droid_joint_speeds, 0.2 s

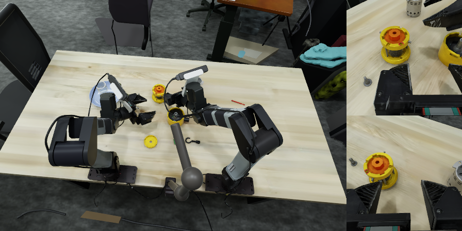R joints 33 95 42 25 1 3, 394 13 113, 75 48 -46, 53 -85 -3, 73. L joints 6 77 16 28 52 27, 307 133 92, 61 -72 -34, -76 -65 0, 74. Camera -170 -8 846, 50 3 -87, 9 -100 2

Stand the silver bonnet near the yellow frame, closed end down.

[-0.04, 0.14, -0.03, -0.04, 0.35, 0.17, 0.21, 0.00, 0.00, 0.00, 0.00, 0.00, 0.00, 0.21]
